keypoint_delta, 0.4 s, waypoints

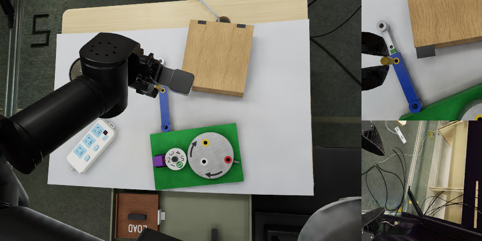R 560 670 323, -20 57 80, 97 0 24, 92. L -203 801 184, -1 100 0, -33 0 -94, 15. Camera 865, -17 98 10, 99 17 0

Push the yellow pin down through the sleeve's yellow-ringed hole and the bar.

L502513500505500515495500486
